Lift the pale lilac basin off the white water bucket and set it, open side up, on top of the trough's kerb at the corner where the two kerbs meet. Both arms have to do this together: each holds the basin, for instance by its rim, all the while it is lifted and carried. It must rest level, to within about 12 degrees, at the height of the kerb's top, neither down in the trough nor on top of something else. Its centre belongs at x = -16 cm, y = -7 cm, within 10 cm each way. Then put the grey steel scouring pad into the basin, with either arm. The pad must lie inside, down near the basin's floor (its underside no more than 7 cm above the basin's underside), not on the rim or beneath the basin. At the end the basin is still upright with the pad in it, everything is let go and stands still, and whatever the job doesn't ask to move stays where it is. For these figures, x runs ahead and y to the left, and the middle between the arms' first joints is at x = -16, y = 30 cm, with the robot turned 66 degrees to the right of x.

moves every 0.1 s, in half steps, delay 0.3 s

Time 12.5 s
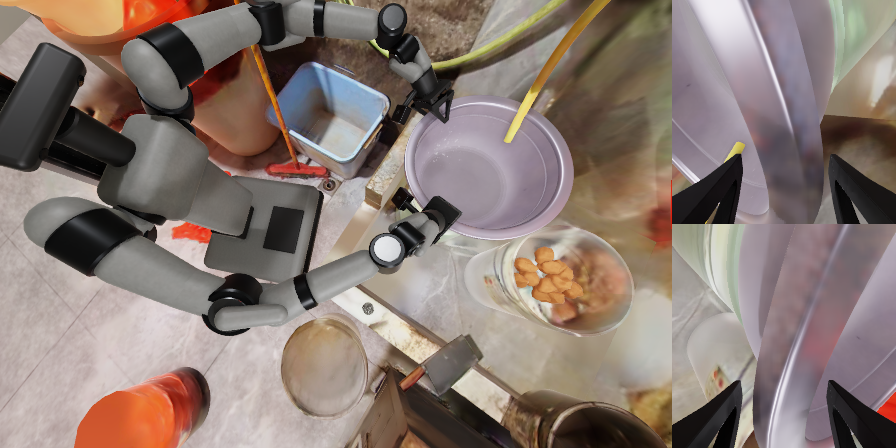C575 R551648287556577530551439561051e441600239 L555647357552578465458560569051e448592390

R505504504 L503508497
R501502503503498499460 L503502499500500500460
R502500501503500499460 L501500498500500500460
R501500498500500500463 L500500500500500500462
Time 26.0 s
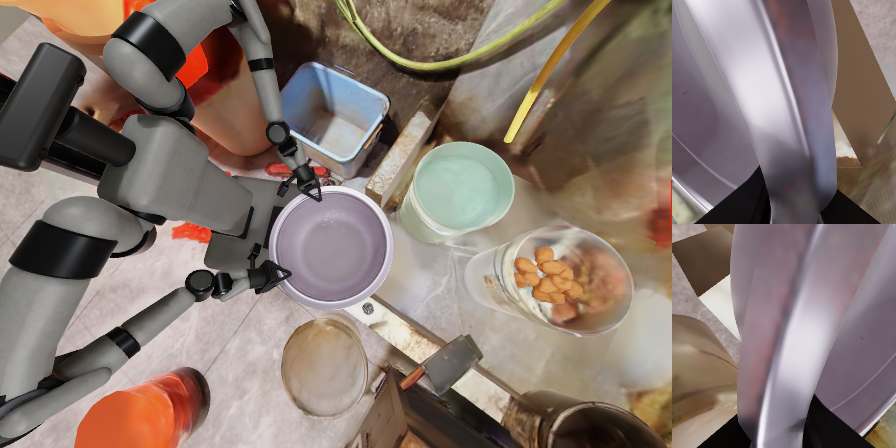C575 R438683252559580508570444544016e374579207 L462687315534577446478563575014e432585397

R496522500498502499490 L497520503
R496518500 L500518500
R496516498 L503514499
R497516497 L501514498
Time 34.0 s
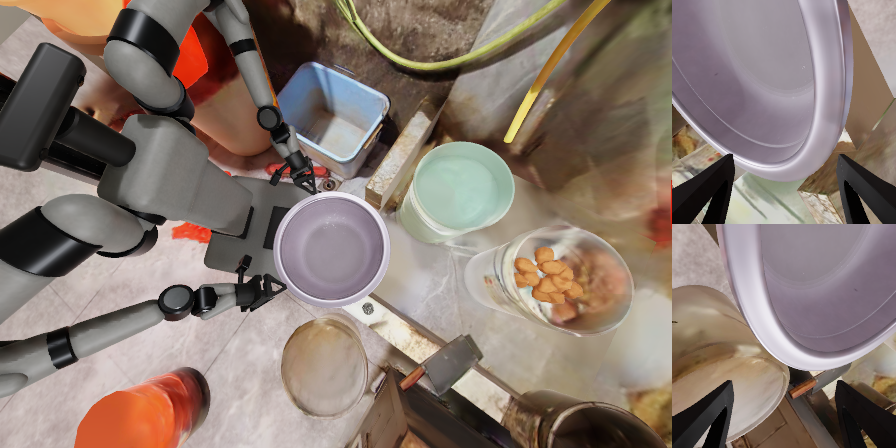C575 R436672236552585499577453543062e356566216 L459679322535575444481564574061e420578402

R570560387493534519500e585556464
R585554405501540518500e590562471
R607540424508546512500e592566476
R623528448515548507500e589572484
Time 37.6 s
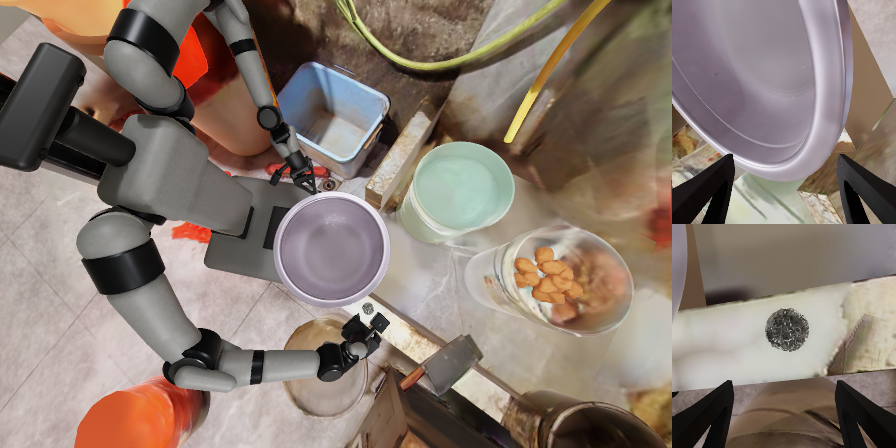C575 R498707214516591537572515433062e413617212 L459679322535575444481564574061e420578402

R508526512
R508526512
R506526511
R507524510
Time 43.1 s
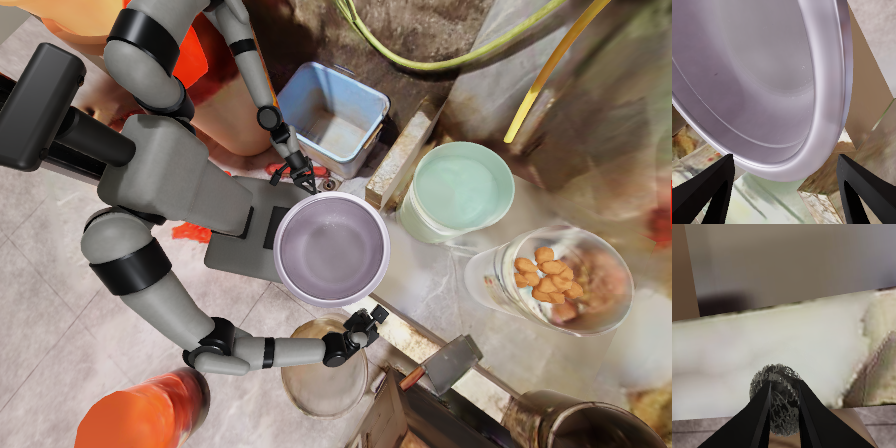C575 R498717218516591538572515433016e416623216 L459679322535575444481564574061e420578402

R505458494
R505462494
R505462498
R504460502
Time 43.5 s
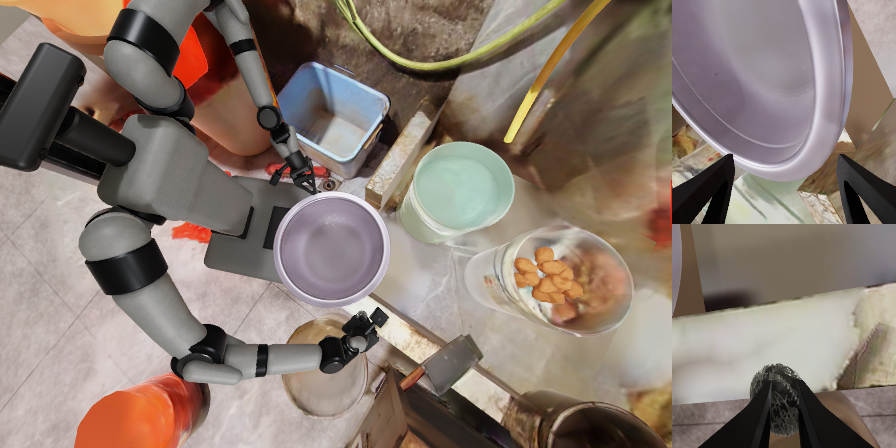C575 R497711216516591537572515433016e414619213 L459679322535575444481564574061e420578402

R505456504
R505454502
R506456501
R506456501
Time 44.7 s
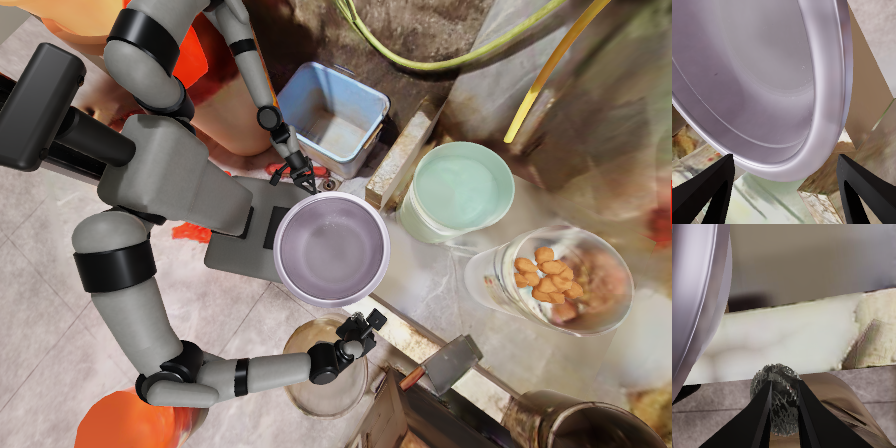C575 R494694218515591538572516433015e408608207 L459679322535575444481564574061e420578402

R504460515
R506464511
R505470513
R502472521498500499490
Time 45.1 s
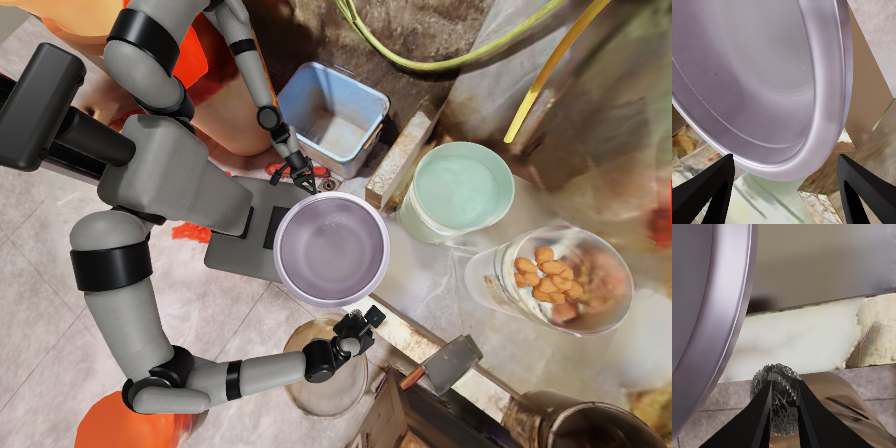C575 R493689221516591537572515432015e406605206 L459679322535575444481564574061e420578402

R501472527
R504468526498500495490
R503470521
R501472522
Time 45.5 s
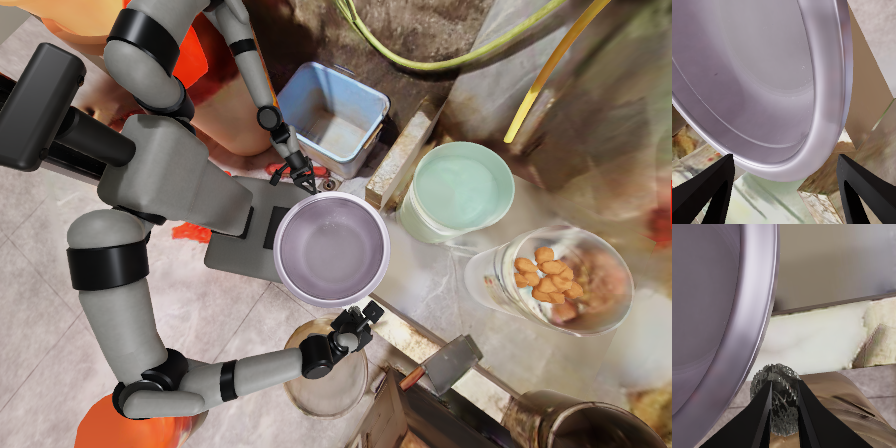C575 R492685224516592536572515432015e405602205 L459679322535575444481564574061e420578402

R502472525
R502472525499498497490
R503474528
R502478534
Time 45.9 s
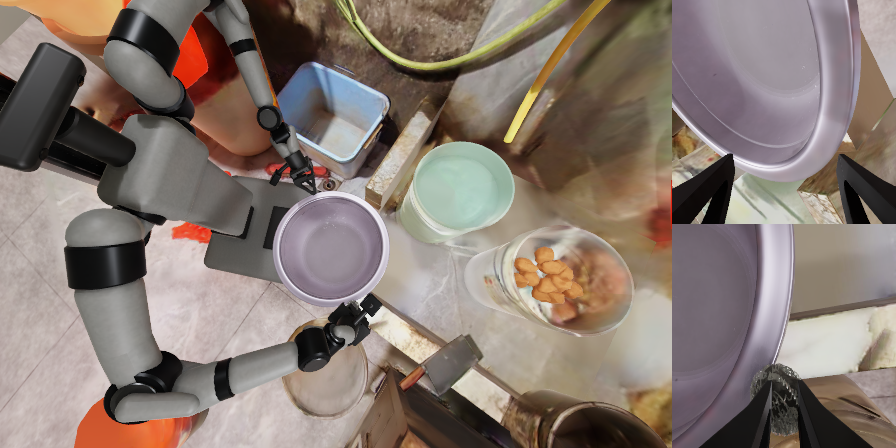C575 R491682228517592535571513431015e404600205 L459679322535575444481564574061e420578402

R500480538
R497482540501498498490
R494482541
R494482541
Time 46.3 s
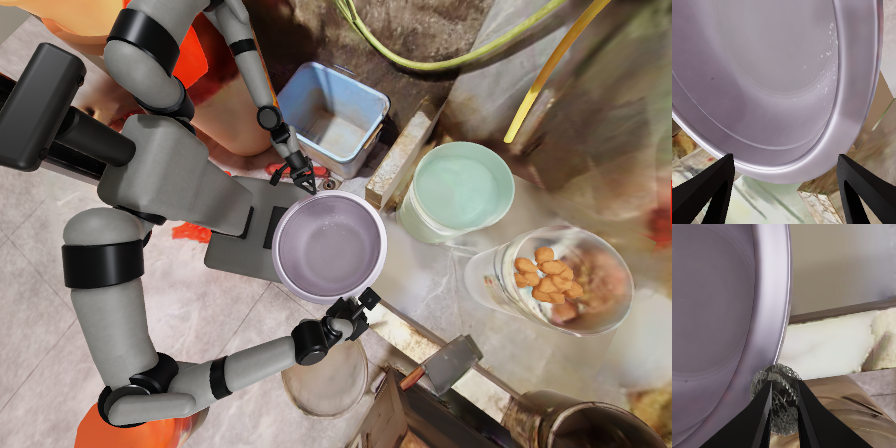C575 R490679231518593533571511430015e404599205 L459679322535575444481564574061e420578402

R493484539
R495486535
R501486527
R503486523
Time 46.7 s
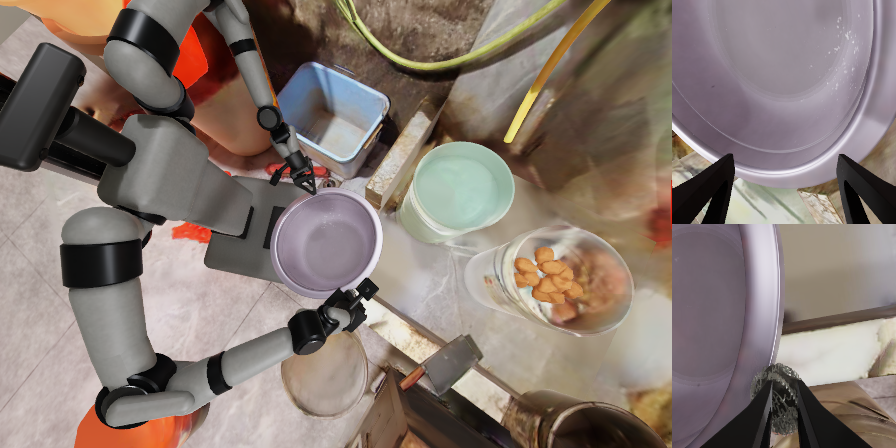C575 R489677237518593532571511430014e404598205 L459679322535575444481564574061e420578402

R502486525
R501486527
R502488525
R504488524
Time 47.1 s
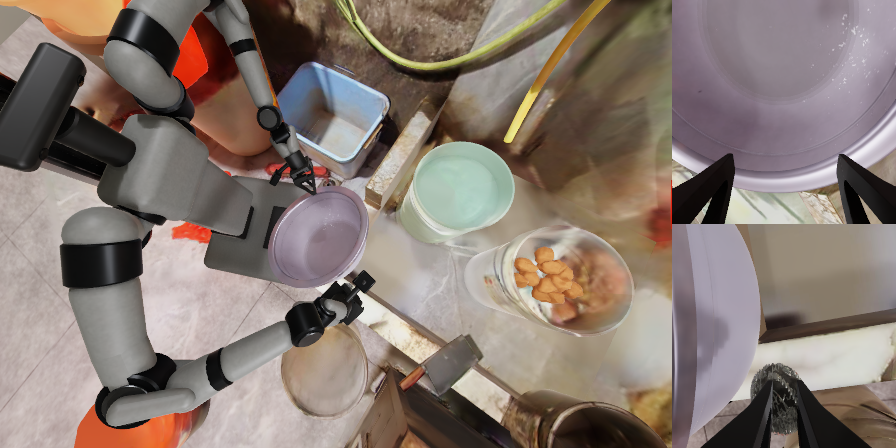C575 R487676241517593533571511430014e404598205 L459679322535575444481564574061e420578402

R503488521
R503488521
R504488520
R505488518
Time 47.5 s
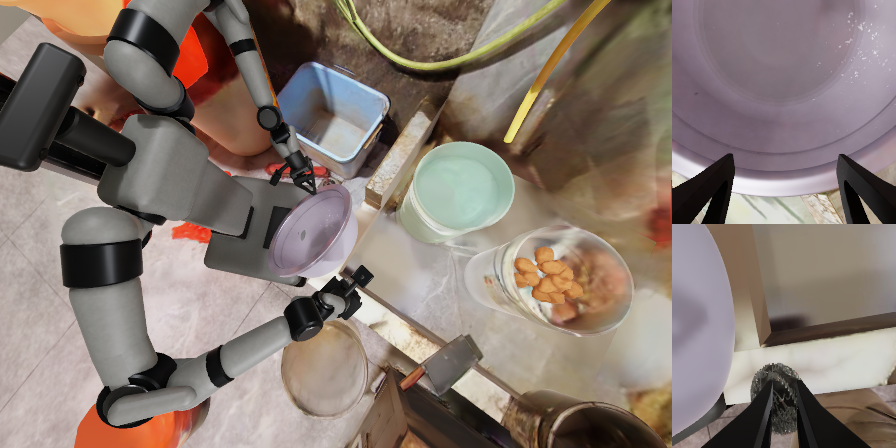C575 R486676244517593533571511430014e404598205 L459679322535575444481564574061e420578402

R504490520
R504490520501498498490
R504488520
R504488520
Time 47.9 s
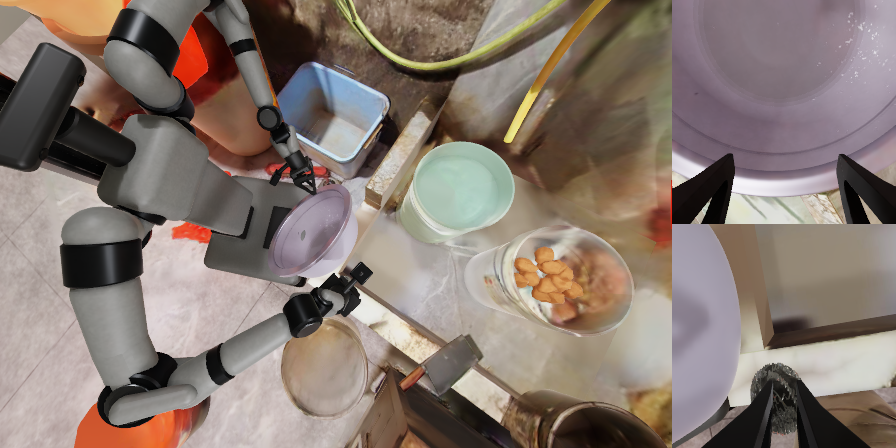C575 R486675246517593532571511430014e404599205 L459679322535575444481564574061e420578402

R504488520
R504488520
R504488520
R504488520
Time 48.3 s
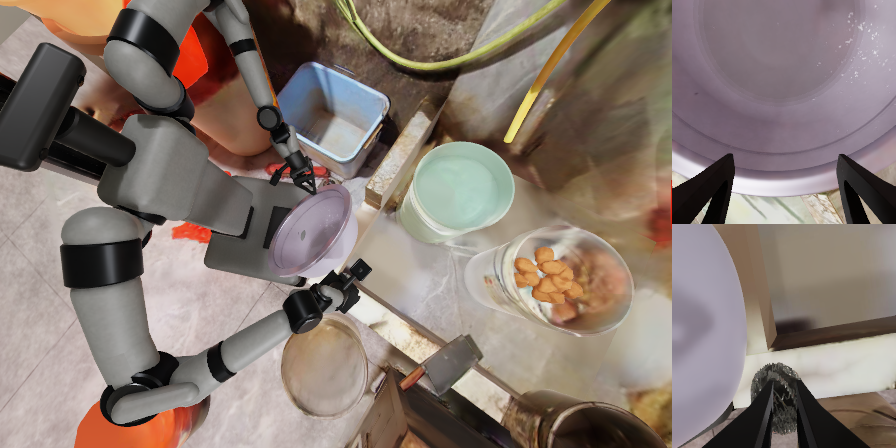C575 R485675248517593532571511430013e404599205 L459679322535575444481564574061e420578402

R504490515
R506490511
R507490510
R507490510
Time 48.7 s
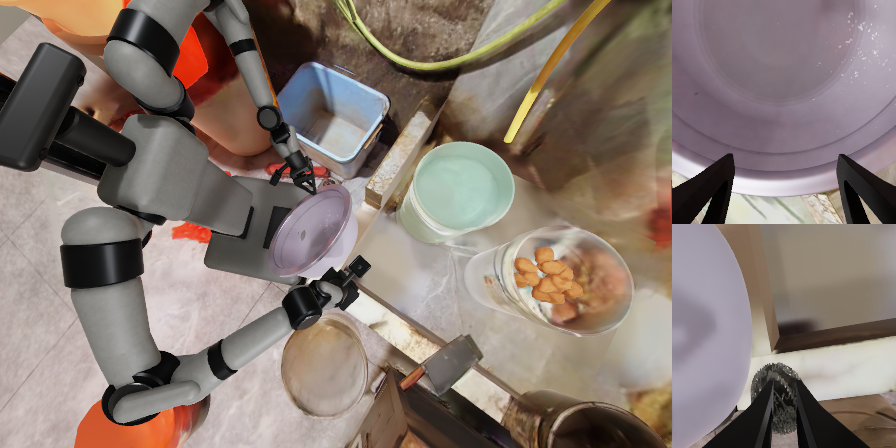C575 R485674250517593532571511430013e405599205 L459679322535575444481564574061e420578402

R507490510
R504494506
R503496503
R504496502
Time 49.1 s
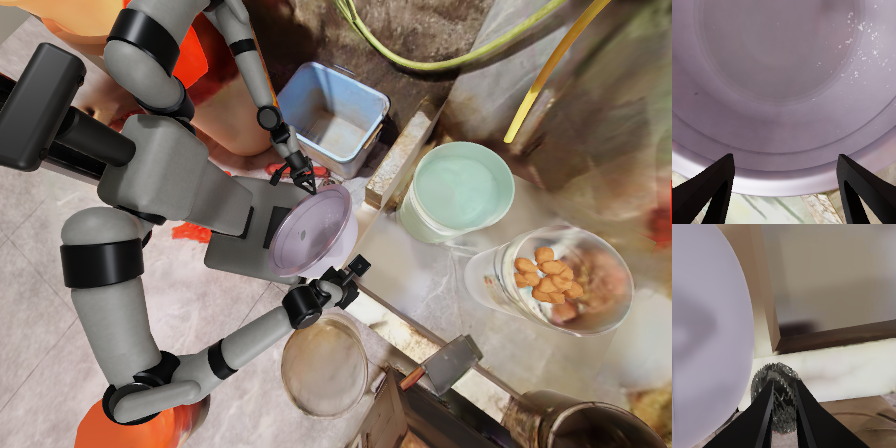C575 R485674251517593533571511430013e405599205 L459679322535575444481564574061e420578402

R504496502
hold
hold
hold
hold
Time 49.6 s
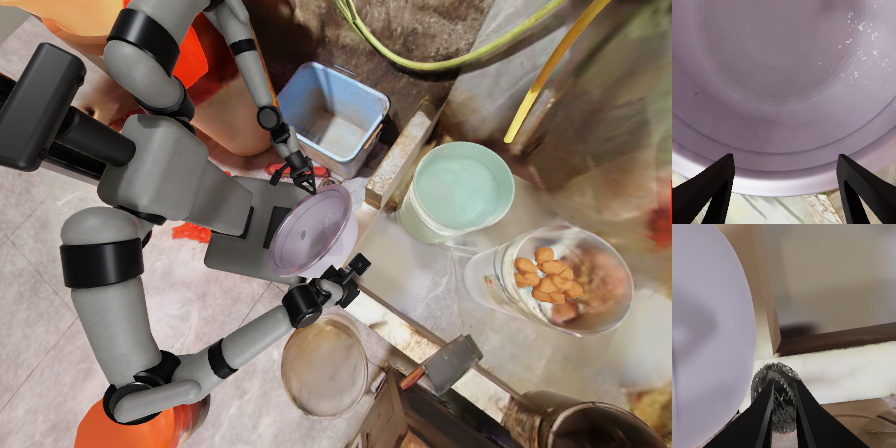C575 R485674252517593533571511431013e405599205 L459679322535575444481564574061e420578402

R501500498498502499491
hold
hold
hold
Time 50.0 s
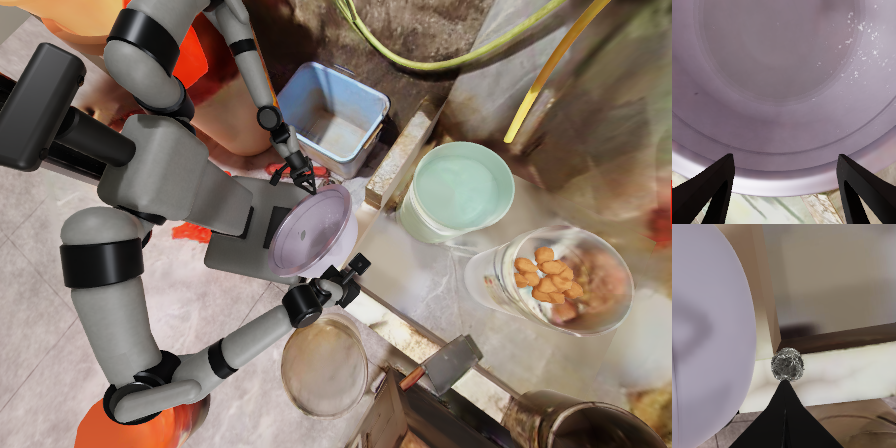C575 R485674252518593533571511431000e405599205 L459679322535575444481564574061e420578402

hold
hold
hold
L497502501501498503500e500500500
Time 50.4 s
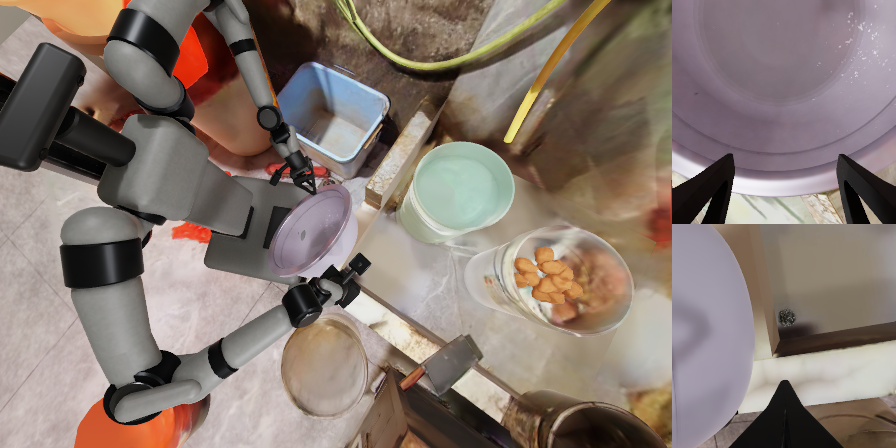C575 R485674251518593532571510430000e405599206 L459679322535575444481564574061e420578402

L495508506502496505500e500502500
L492518514503494512500e502504501
L485530519502490519500e504508502
L482540525504486524500e505512502
L478546529506484529500e505514502
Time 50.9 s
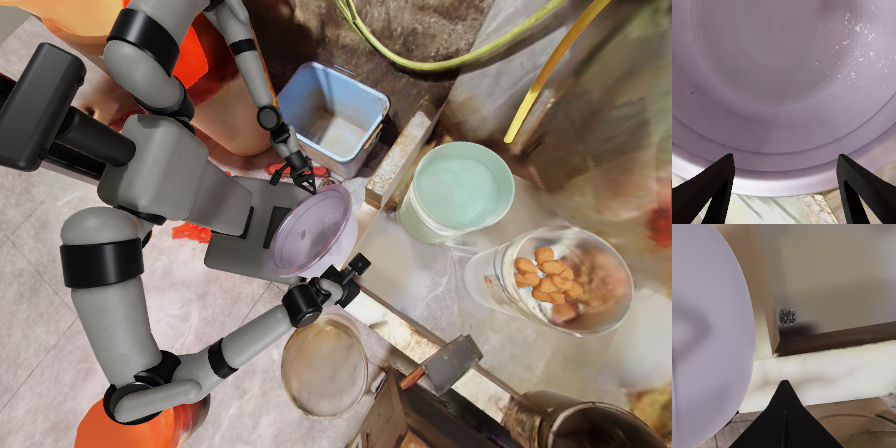C575 R485674251518593532571510430000e405599206 L458679323534577445478563574061e420578402

L471548531506482536500e505514502
L461552533504478539500e505516502
L456552533504476544500e507518503
L446550530503476547500e507520503
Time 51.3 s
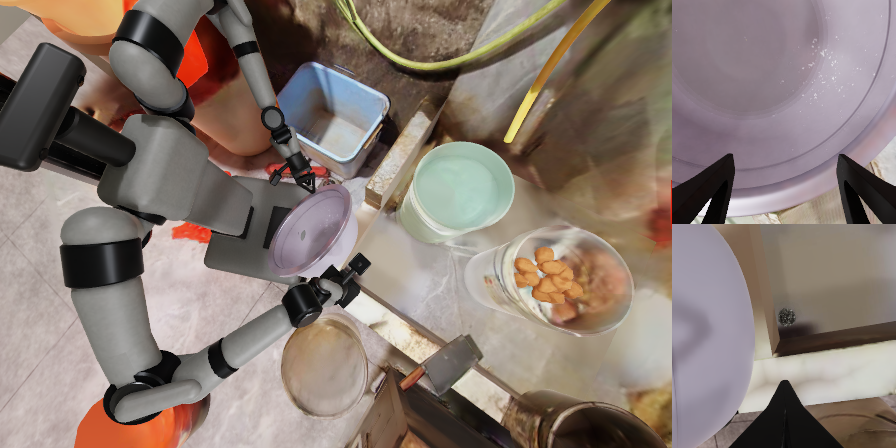C575 R485674251518593532571510430000e405599206 L454687327524583450459555573061e421580403

L445546528500474548500e507522503
L439544523498472552500e506526505
L440536516497472554500e506528505
L439528509495470555500e505528504
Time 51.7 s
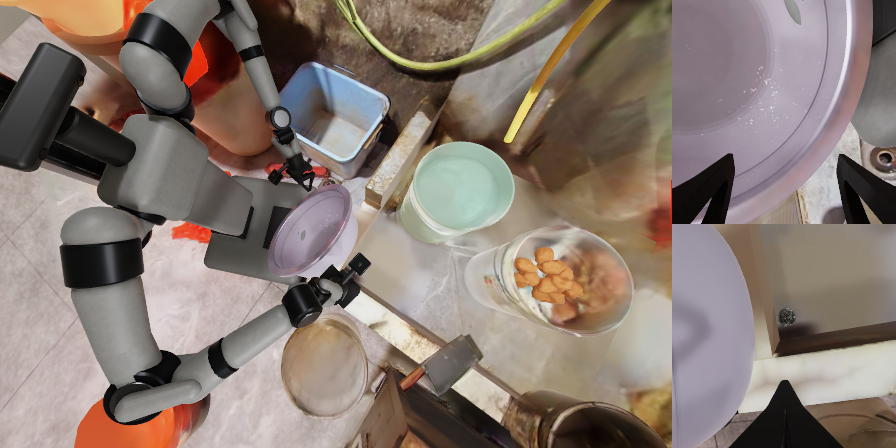C575 R485674251518593532571510430000e405599206 L445697333504589454433536564061e422583403

L443522505493468554500e505528504
L450516499489466552500e505530504
L459508492486466551500e502530505
L468504488484464550500e500532504
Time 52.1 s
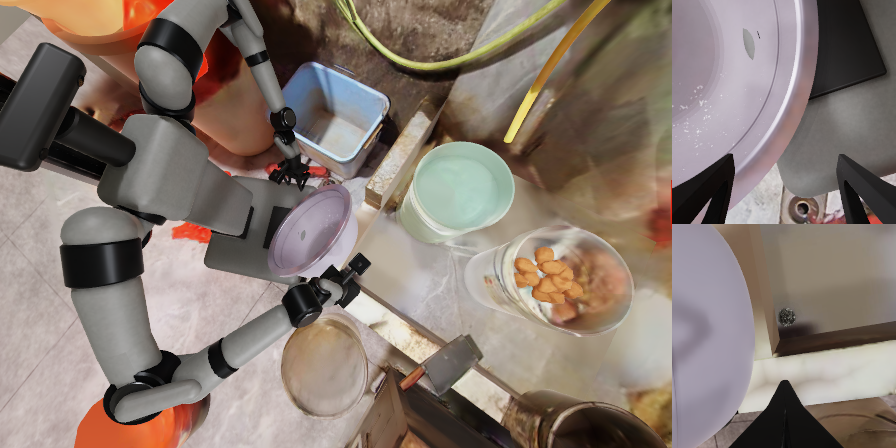C575 R485674251518593532571510430000e405599206 L434703336483586451414512550061e423588404

L479500488482462549500e500532504
L489498491480460544500e498532504
L506498492480458539500e496530505
L517498497480458535500e496530505
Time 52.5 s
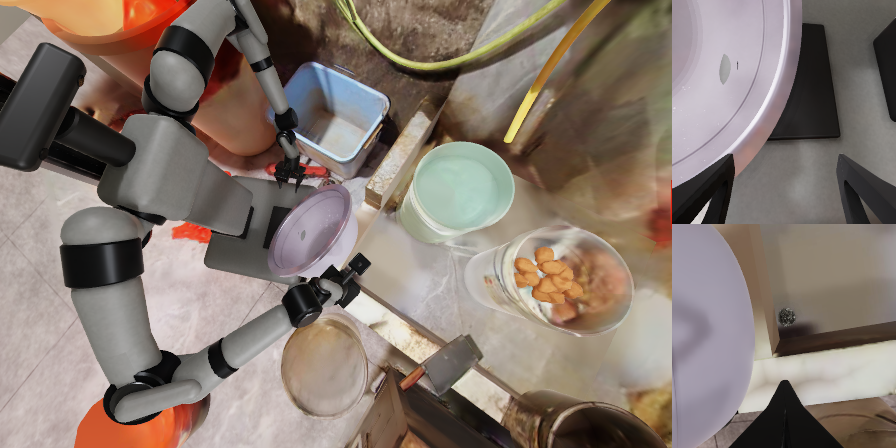C575 R485674251518593532571510430000e405599206 L426704333468568434405478524061e423594405

L526500501480458530500e496530505
L533504509481460527500e494530504
L541506517481460522500e492528503
L544508524483458518500e492526503
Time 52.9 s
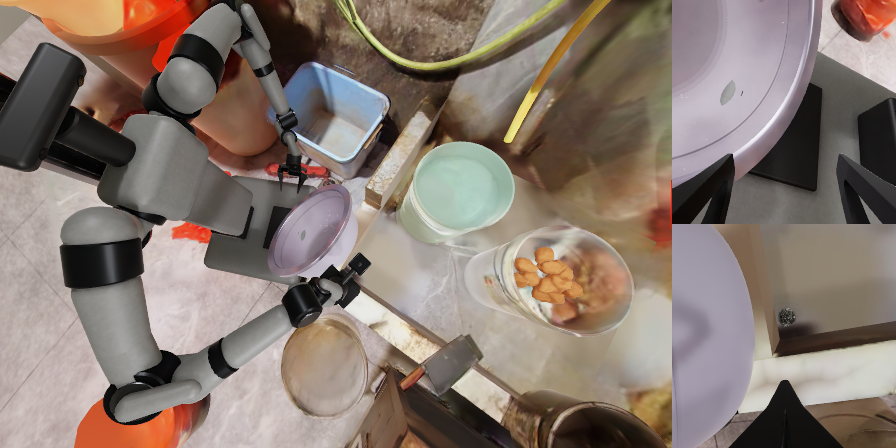C575 R485674251518593532571510430000e405599206 L428703332473550418410457503061e423600406

L542512533486460516500e490524502
L544512538486462511500e489524504
L545514545488464508500e490522502
L537516548492466507500e490520502
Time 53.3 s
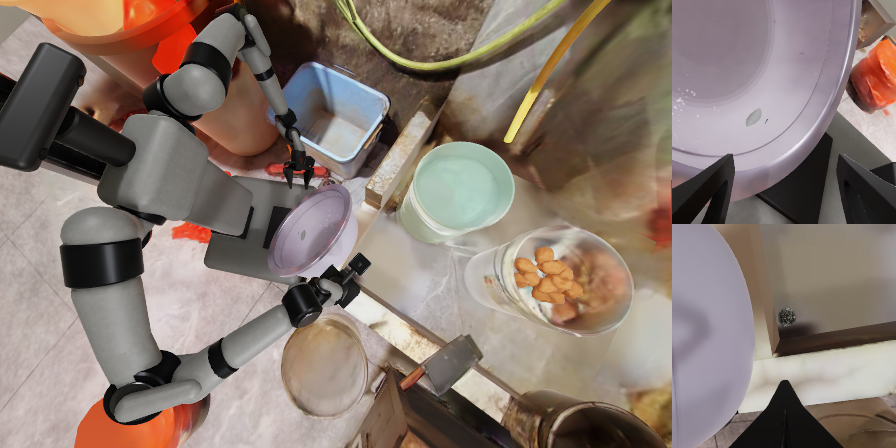C575 R485674251518593532571510430000e405599206 L439704335496534406422441482061e422606406

L534516546494468504500e490516502
L530514545495472502500e493516501
L524516544497476501500e493514501
L521510536498480499500e493512501
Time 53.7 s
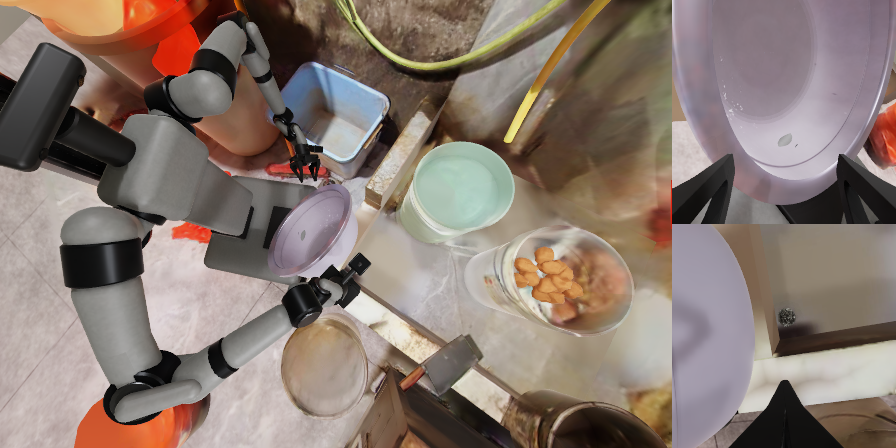C575 R485674251518593532571510430000e405599206 L447706343516527405430435469061e420610407

L517508530498484499500e495510502
L508508526500490500500e496508500
L506506516500494500500e497504501
L503502508e500502500
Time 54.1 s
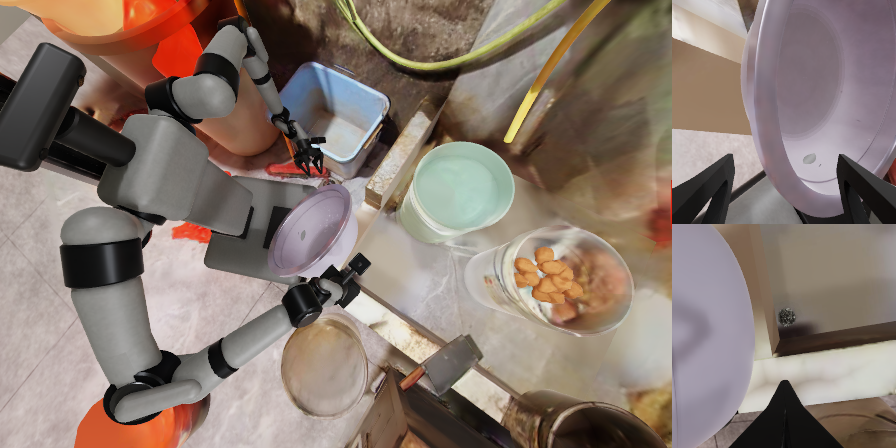C575 R485674251518593532571510430000e405599206 L454708352534524409438434459061e418612407

hold
hold
hold
hold
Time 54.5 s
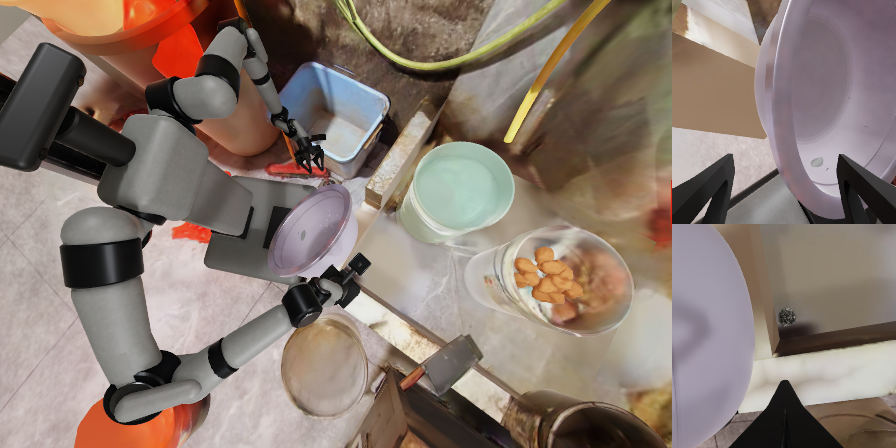C575 R485674251518593532571510430000e405599206 L455709355538525411439434456061e418613407

R498502499e500500500
R497506492497498501500e498500499
R497512483494498499500e496500498
R493520473489498499500e493500497
R488528464485498500500e490500498
R484534453481498498500e486498496
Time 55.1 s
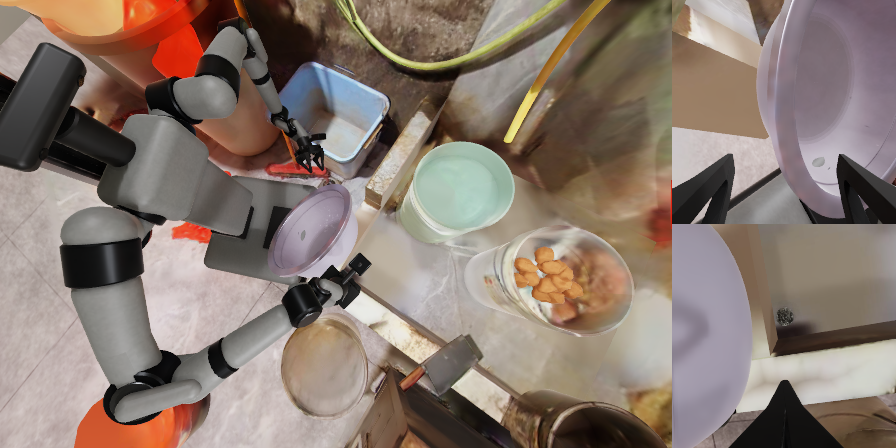C575 R486674251519593531571509430000e405599205 L455709355538525411439434456061e418613407

R481536445477496496500e485498495
R479538440475494497500e483498494
R477538435473492496500e483498494
R474538431471492496500e480498495
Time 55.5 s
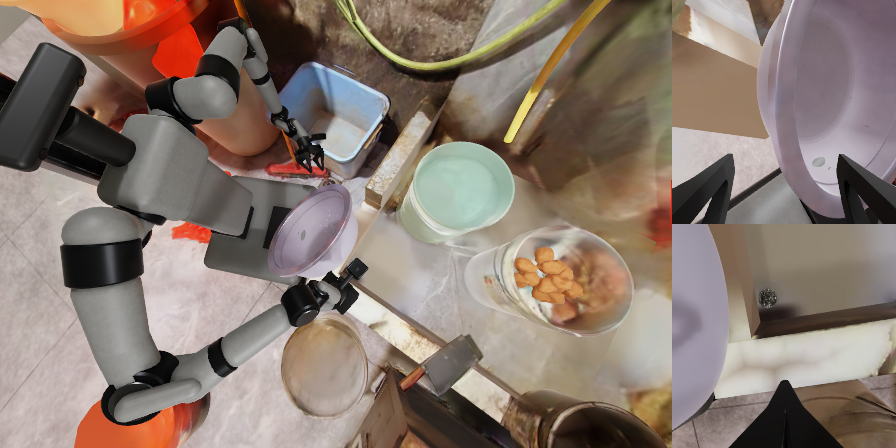C575 R484679244519596521573500431000e404599205 L455709355538525411439434456061e418613407

R472538428469490497500e478498494
R470534427467488496500e478498494
R469530429467486496500e477498494
R466528430464482497500e476496495
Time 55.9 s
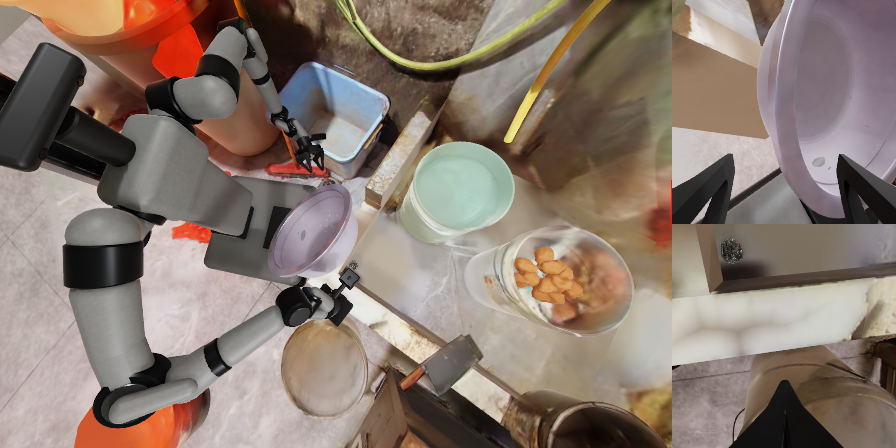C575 R480686231522598502576484437000e401599204 L455709355538525411439434456061e418613407

R464524431464480497500e476494495
R463520437467478496500e473494496
R461516440467476496500e471492496
R461512447466474498500e473492496
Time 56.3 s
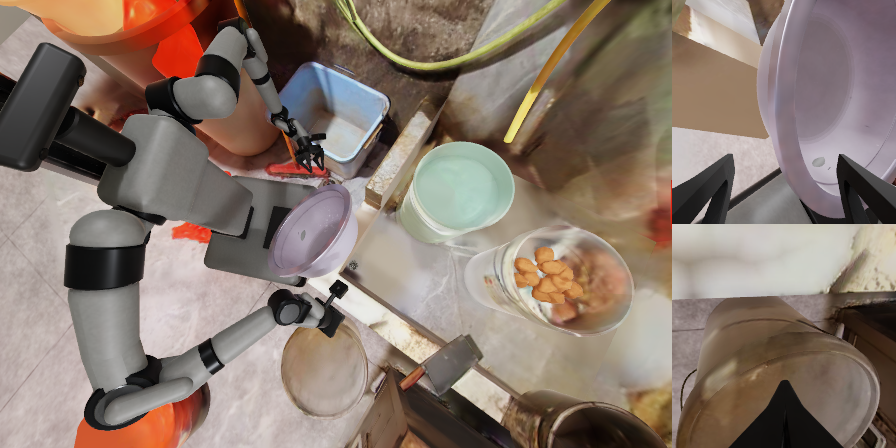C575 R474692217526594480582467453000e396599203 L455709355538525411439434456061e418613407

R458510457468472498500e473492496
R461506465468468498500e472490498
R457504474470466499500e472490498
R457504484471466500500e472490498
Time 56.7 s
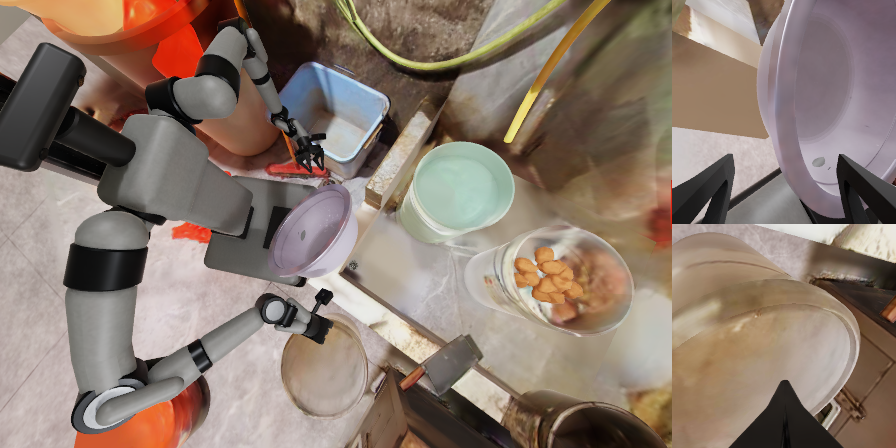C575 R467695206534586463587456478000e391598203 L455709355538525411439434456061e418613407

R457502493474464499500e471488500
R456502504476462500500e471486500
R452500513478462501500e473484501
R452500522481462502500e473484501
